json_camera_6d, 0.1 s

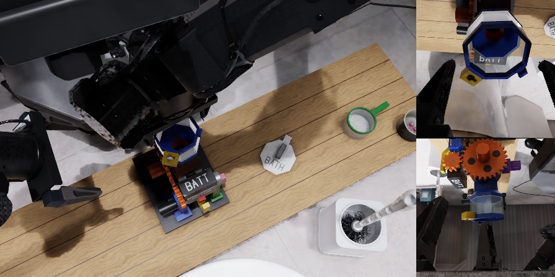R -180 27 560, 57 6 82, -40 -85 34, 100. L -45 -18 560, 1 39 92, 86 -47 18, 80. Camera 912, 0 -35 -94
{"right": {"position": [-0.180, 0.027, 0.560], "rotation": [-0.720, 0.522, 0.456, -0.401, -0.850, 0.340], "gripper": 0.100}, "left": {"position": [-0.045, -0.018, 0.560], "rotation": [-0.504, -0.795, 0.339, 0.864, -0.469, 0.184], "gripper": 0.080}}

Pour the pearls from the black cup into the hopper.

{"right": {"position": [-0.180, 0.027, 0.560], "rotation": [-0.720, 0.522, 0.456, -0.401, -0.850, 0.340], "gripper": 0.101}, "left": {"position": [-0.043, -0.022, 0.550], "rotation": [-0.512, -0.789, 0.338, 0.859, -0.479, 0.184], "gripper": 0.080}}
